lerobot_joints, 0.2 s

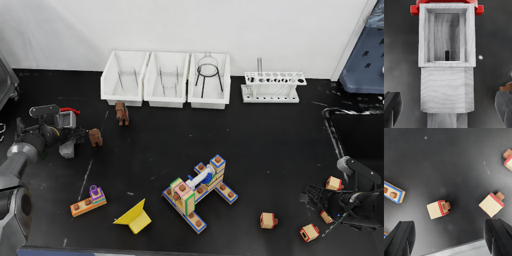R joints 2 73 -55 13 54 20, 284 -249 178, 43 18 -88, -30 -89 -33, 56. L joints 17 124 -90 -5 23 8, 533 460 73, 63 16 -76, 24 -97 0, 81. Camera -1 24 766, 65 3 -76, 5 -100 0
{"right_j1.pos": 1.5, "right_j2.pos": 72.7, "right_j3.pos": -54.7, "right_j4.pos": 13.1, "right_j5.pos": 54.3, "right_j6.pos": 20.1, "right_grip.pos": 57, "left_j1.pos": 17.4, "left_j2.pos": 124.2, "left_j3.pos": -90.4, "left_j4.pos": -5.2, "left_j5.pos": 23.1, "left_j6.pos": 7.8, "left_grip.pos": 83}

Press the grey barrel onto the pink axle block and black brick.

{"right_j1.pos": 1.5, "right_j2.pos": 72.7, "right_j3.pos": -54.7, "right_j4.pos": 13.1, "right_j5.pos": 54.3, "right_j6.pos": 20.1, "right_grip.pos": 57, "left_j1.pos": 17.5, "left_j2.pos": 126.6, "left_j3.pos": -93.7, "left_j4.pos": -4.7, "left_j5.pos": 21.3, "left_j6.pos": 7.2, "left_grip.pos": 83}
